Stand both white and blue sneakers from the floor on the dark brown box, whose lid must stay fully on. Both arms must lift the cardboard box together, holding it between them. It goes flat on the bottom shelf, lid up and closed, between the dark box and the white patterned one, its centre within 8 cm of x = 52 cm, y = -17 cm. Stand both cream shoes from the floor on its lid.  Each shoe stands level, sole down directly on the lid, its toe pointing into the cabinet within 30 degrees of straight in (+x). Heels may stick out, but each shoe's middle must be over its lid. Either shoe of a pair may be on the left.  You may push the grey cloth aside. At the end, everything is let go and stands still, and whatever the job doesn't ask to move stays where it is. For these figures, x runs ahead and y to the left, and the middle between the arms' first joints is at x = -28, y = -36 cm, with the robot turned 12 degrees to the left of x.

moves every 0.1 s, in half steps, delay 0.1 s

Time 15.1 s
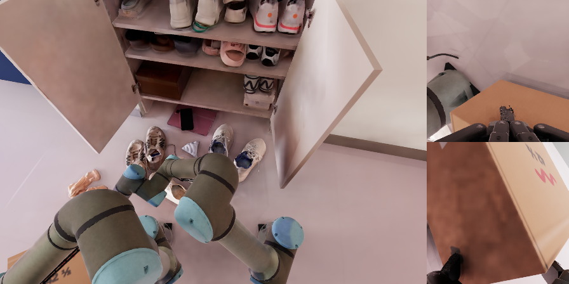C558 R377746292440557443428431508088 L396736234535578552426557464000

R502464488 L496464505
R501458490 L496458505
R499448489 L496448505
R501444490 L496444505
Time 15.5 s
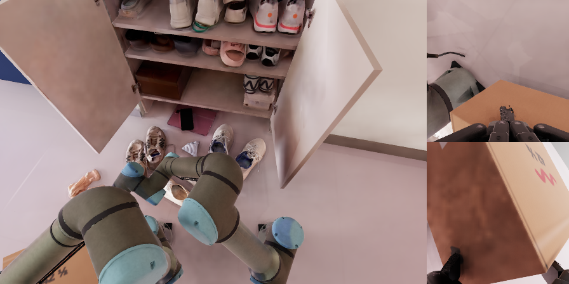C558 R378739292440557443428431508088 L396729234535578552426557464000

R506430496499502502500 L495430509502502501500
R511420499499506502500 L494422511502506501500
R523416512500512500500 L493416521502514501500
R534418520500518500500 L491420527500518500500
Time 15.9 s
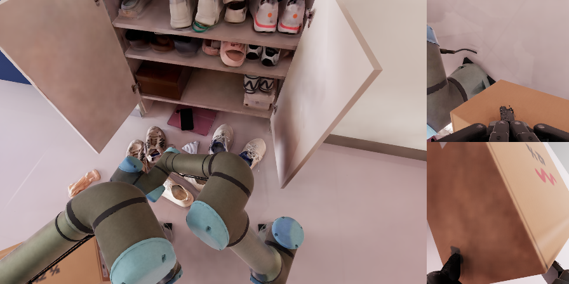C558 R379727293438556445428431510088 L396717234536578551425557466000

R544422527500522500500 L489424532500524500500
R546426526499524502500 L489426532502524501500
R548428526497524501500 L489428534502526501500
R550428527497526501500 L488428536502528501500
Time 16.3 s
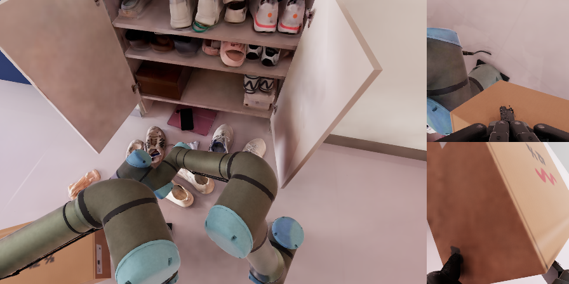C558 R386713300431557455431431520088 L394703239543578545421557478000

R554430526498528499500 L489432541502530501500
R557432525500530500500 L491434541502532501500
R560436524499532502500 L491436546502532501500
R562436523499532502500 L491438546502534501500
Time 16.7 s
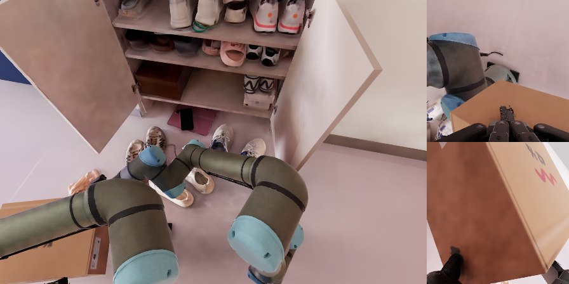C558 R396700306423557470436431534088 L392691246551578535418556494000

R561444520499530502500 L493444546502532501500
R556448514500528500500 L494450544502530501500
R546462509499522502500 L496462539501524503500
R539468504499518502500 L495470534501520503500
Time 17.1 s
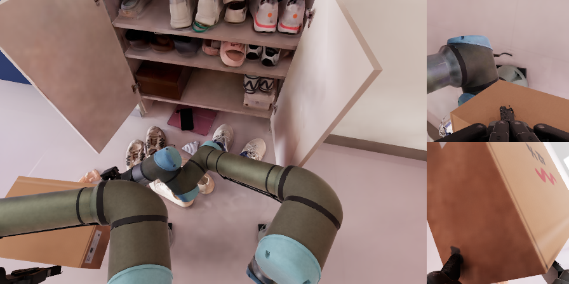C558 R407691312419557486444431546088 L391681253556579524418556511000

R520484498499510502500 L499482521502510501500
R509490492 L500490513
R499500489 L503498505
R499498489 L501500504
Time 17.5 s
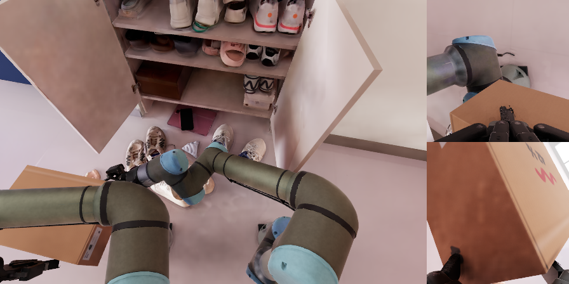C558 R411688313418556492448431550088 L391678256557579520418555517000

R497498489 L501500504
R497498489 L501500504
R497498489 L501500504
R497498489 L501498504
R497498489 L501500504
R497498489 L501500504
R497498489 L501500504
R497498489 L501498504
R509492492500502500500 L500492513502506501500
R518486496500508500500 L499488521502510501500
R526482498499512502500 L499482527502514501500
R524484497497512501500 L501482528502514501500
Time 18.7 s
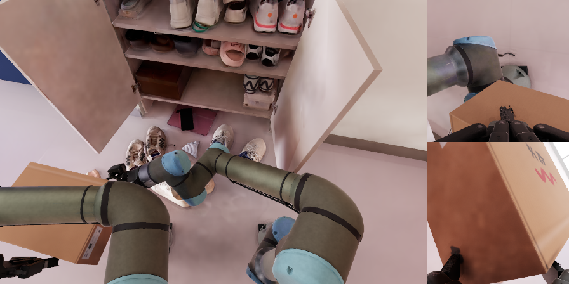C558 R413686314418557496450431552088 L390677258558580518419554520000

R524482497499512502500 L501482528502514501500
R522484497500510500500 L501484523502512501500
R525484496499510502500 L501484523502512501500
R525486496497512501500 L502484526502514501500
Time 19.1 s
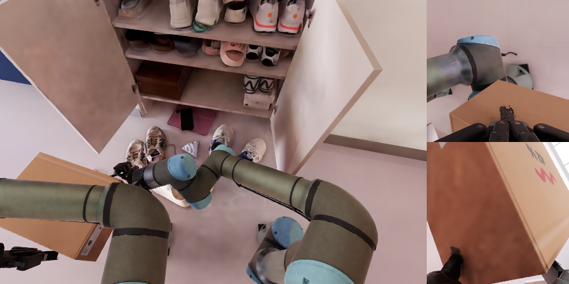C558 R418684315417556503455431556088 L390674261558580513420554527000

R528486497497514501500 L503486530502516501500
R527486496500514500500 L503486530502516501500
R527484496500514500500 L503486530502516501500
R517490493500508500500 L503488522502510501500
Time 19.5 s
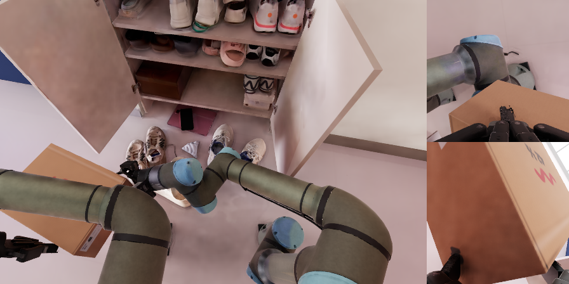C558 R423681317418556512461431561088 L390672266559581507423553536000

R519492494499508502500 L504490525502512501500
R523492495499510502500 L506490527502512501500
R529490495499514502500 L505490535504518501500
R527490494500514500500 L506490534504516501500
